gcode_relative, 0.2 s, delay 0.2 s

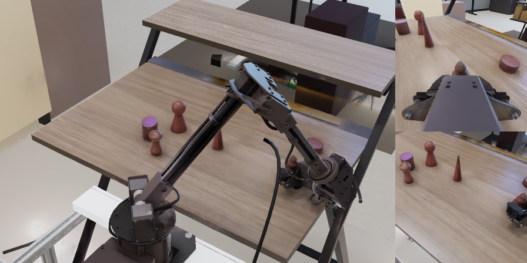R 309 -127 16, 50 78 -37, 84 -54 0, 33. Camera -452 -395 680, 68 44 -59, 54 -84 0

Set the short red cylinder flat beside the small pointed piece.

G91 G1 X0.4 Y0.4 Z0.0 A0.0 B0.0 C0.0 S49.9
